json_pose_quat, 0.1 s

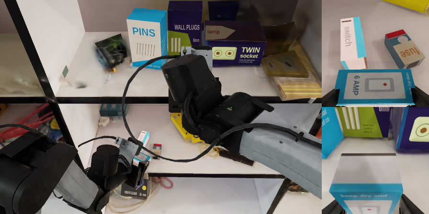R 390 -24 326, 92 3 -39, 3 -100 -1, 53. L 388 128 16, 78 -37 -50, -43 -90 0, 62. Camera -80 1 728, 70 7 -71, 7 -100 -3
{"right": {"position": [0.390, -0.024, 0.326], "rotation": [0.012, -0.834, -0.013, -0.552], "gripper": 0.053}, "left": {"position": [0.388, 0.128, 0.016], "rotation": [0.110, 0.845, -0.190, 0.487], "gripper": 0.062}}

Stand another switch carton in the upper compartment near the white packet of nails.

{"right": {"position": [0.376, -0.032, 0.330], "rotation": [0.004, -0.837, -0.002, -0.547]}, "left": {"position": [0.376, 0.133, 0.017], "rotation": [0.106, 0.857, -0.187, 0.467], "gripper": 0.020}}
